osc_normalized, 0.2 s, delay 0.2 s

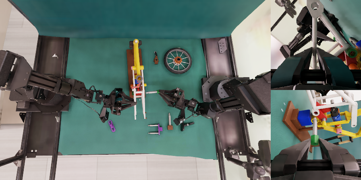R -3 -118 96, 43 89 -13, 20 4 98, 16. L -64 19 149, -12 -98 -18, 70 4 -71, 7. Camera -150 25 793, 22 -2 -97, 0 -100 2

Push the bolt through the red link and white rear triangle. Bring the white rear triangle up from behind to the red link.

[-0.002, 0.023, -0.002, 0.000, 0.000, 0.000, 1.00, 0.000, 0.000, 0.000, 0.000, 0.000, 0.000, 1.00]
